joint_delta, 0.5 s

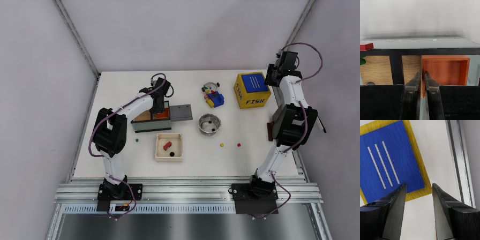R joints -15 114 100 -31 -1 -1, 510 -436 182, 70 -16 -70, -23 -97 -1, 37. L joints -27 110 82 -38 -20 -26, 399 153 91, 50 12 -86, 9 -99 -9, 3. Camera -177 15 966, 51 2 -86, 0 -100 -2

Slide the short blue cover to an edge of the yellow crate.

R500500500500500500501 L499497514474500496508
